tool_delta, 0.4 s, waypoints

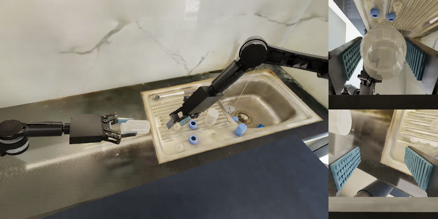R 45 523 328, -50 87 -3, 76 46 47, 62. L -125 522 313, 86 42 28, -32 3 95, 52. Base. Head -17 53. Camera 709, 0 79 61, 100 0 0

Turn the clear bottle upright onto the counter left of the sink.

R476539534462489521491 L519503511499546501495 B500500500 E501500
